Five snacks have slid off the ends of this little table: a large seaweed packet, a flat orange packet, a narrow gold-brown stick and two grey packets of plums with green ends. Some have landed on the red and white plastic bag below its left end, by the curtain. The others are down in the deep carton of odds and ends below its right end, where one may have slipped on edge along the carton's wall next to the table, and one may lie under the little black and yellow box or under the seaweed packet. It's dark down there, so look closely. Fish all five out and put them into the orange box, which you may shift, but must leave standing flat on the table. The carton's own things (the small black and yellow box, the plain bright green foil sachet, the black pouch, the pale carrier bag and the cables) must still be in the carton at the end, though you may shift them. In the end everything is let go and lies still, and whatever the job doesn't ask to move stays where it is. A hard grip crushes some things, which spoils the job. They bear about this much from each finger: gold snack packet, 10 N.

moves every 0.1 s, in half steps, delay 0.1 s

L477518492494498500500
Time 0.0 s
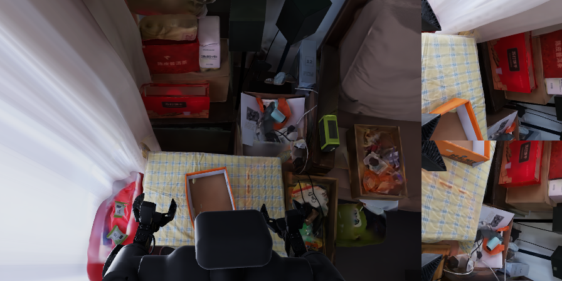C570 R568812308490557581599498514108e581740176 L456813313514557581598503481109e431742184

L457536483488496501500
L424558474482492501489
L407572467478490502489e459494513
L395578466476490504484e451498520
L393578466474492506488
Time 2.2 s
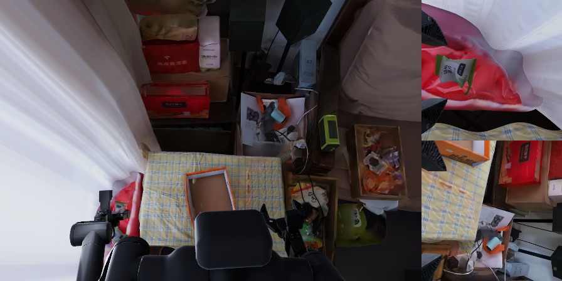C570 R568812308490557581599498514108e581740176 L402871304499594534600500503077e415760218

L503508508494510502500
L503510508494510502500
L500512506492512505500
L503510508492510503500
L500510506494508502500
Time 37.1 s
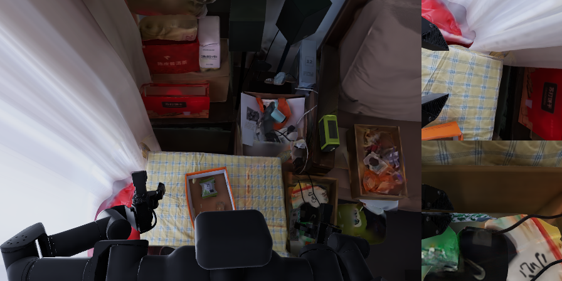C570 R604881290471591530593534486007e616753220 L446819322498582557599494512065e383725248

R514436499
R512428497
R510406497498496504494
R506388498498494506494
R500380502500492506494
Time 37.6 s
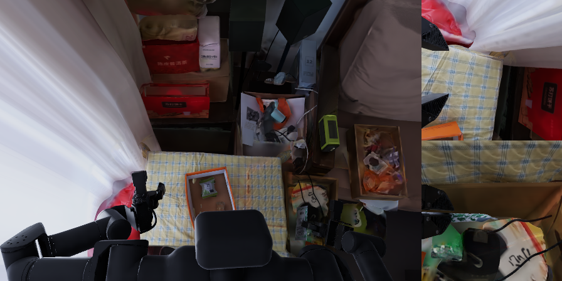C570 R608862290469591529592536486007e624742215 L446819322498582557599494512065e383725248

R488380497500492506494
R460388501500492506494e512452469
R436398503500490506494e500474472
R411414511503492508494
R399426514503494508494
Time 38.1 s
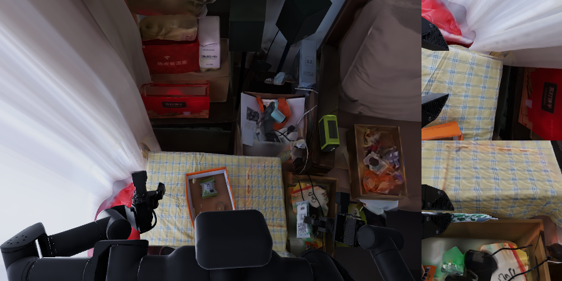C570 R597832291463589526591540493007e630729210 L446819322498582557599494512065e383725248

R387438513501494508494
R383442519501492508494
R377448517501492510494
R377452517503492508494
R373460516503492508494
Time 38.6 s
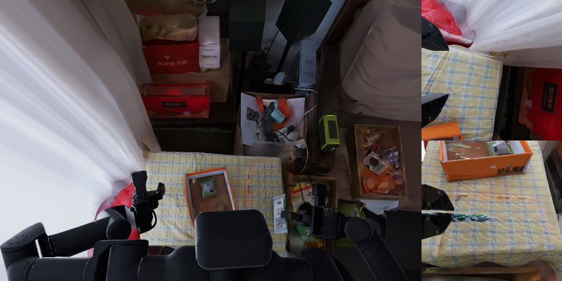C570 R572820294458587524590544496007e629733213 L446819322498582557599494512065e383725248

R371462516503492510494
R369470516501490512494
R367474518501488512494
R365480518501488512494
R363486520503490514494
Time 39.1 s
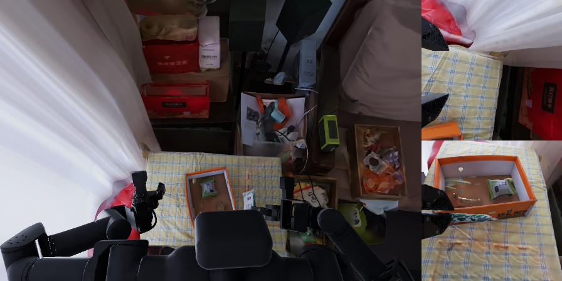C570 R541814297451585520587549503007e624745225 L446819322498582557599494512065e383725248

R363494518501492514494
R365498516501492512494
R375518515501490512494
R382538511501488512494
R424556504499492510494
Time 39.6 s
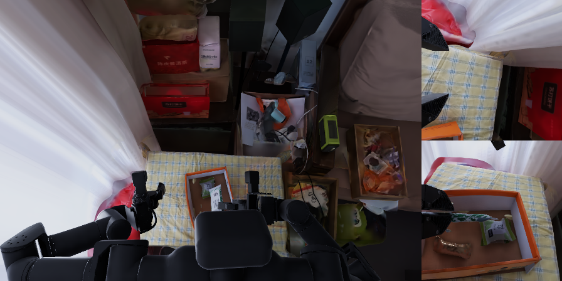C570 R511817302443580517582556510007e607763236 L446819322498582557599494512065e383725248

R456564499499494508494
R482564497
R486552495498496504494
R488540495
R490534499
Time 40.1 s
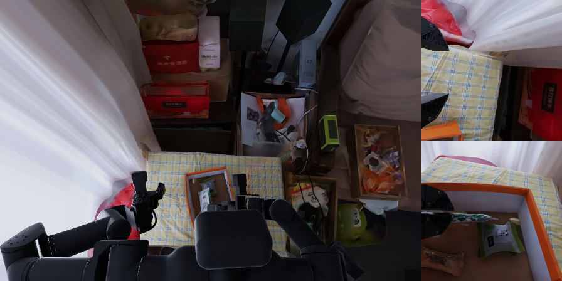C570 R503833302439578515579559513007e599767239 L446819322498582557599494512065e383725248

R488524497
R490520499
R492510499500500502522
R494504498500500502522
R494500498498500502517
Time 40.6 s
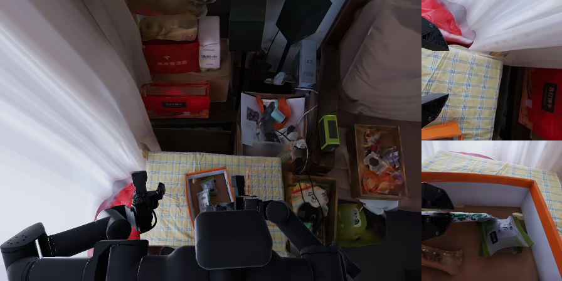C570 R502839302439578515579560513016e598768239 L446819322498582557599494512065e383725248

R494496498498500502506
R494496498
R494496500
R494496500
R496496500
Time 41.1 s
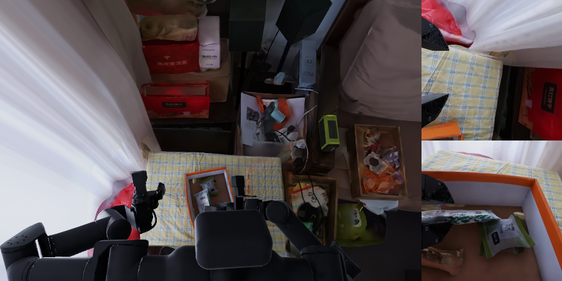C570 R502839302438578514579560513027e598768239 L446819322498582557599494512065e383725248

R498498500
R498498500
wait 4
R514482497
R528464494
R547454490500506498500
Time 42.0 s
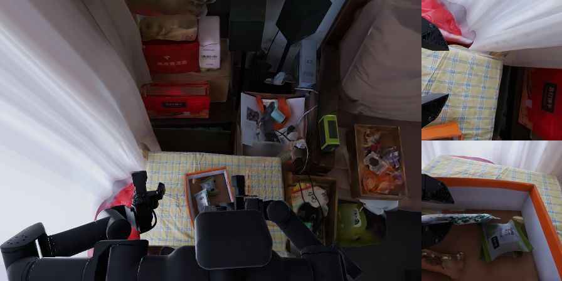C570 R502835302437577514578561513027e599767238 L446819322498582557599494512065e383725248

R555448488496512496500
R575446478490526495500
R593444477487536493500
R612470464483540491506
R623492461483542489506
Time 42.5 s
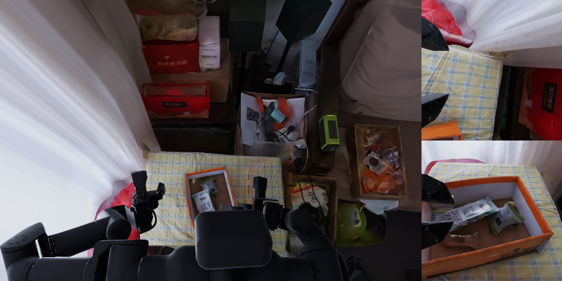C570 R520821298444580521580559491027e609759225 L446819322498582557599494512065e383725248

R631510456481544489507
R631516454479546490500
R629522454479546490505
R627524454479546490500
R627528456479548490500
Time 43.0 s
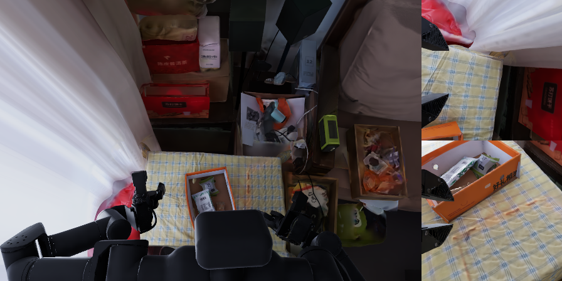C570 R552823290460588527572548450036e617743204 L446819322498582557599494512065e383725248

R627530456481548489500
R627536456481546489505
R627540456481544489500
R625542458481544491505
R625546460481544491500
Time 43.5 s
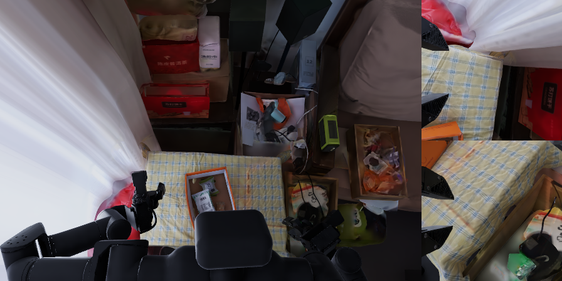C570 R586832280480595525544531416041e613735191 L446819322498582557599494512065e383725248

R625550460481542491500
R622552463483542491500
R610564464483544489505
R598576465483546491505
R566590467481546493500
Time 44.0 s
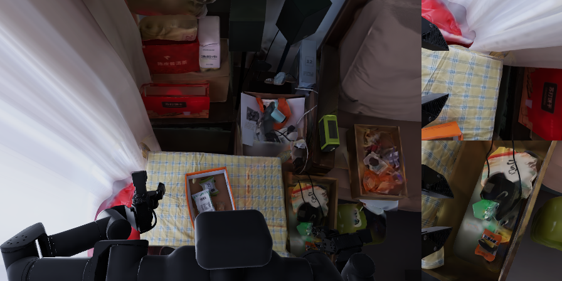C570 R613845271495599515513516402045e609738190 L446819322498582557599494512065e383725248

R544600471481548491500
R514608477483544493500
R500612478486540495500
R497594484490526497500
R497576488494514498500
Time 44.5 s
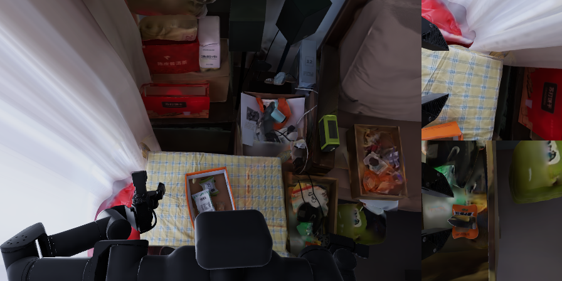C570 R622871263505600500475502403047e600754199 L446819322498582557599494512065e383725248

R501554492498506498500
R501542490
R502522494
R500508496
hold
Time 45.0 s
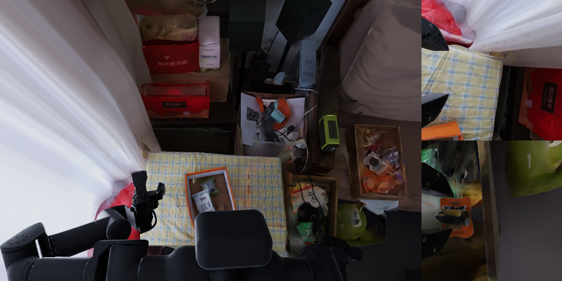C570 R622881262506600499470500404047e597759204 L446819322498582557599494512065e383725248

hold
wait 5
R500506498
R500512498
R498510498
R498510500
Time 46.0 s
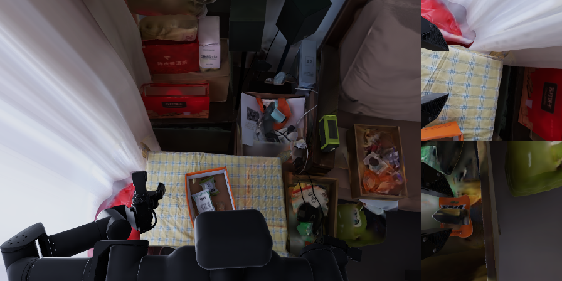C570 R622883261506600498471500404047e597760205 L446819322498582557599494512065e383725248

R498512500
R498510498
R500510498
R500514500
R500510500
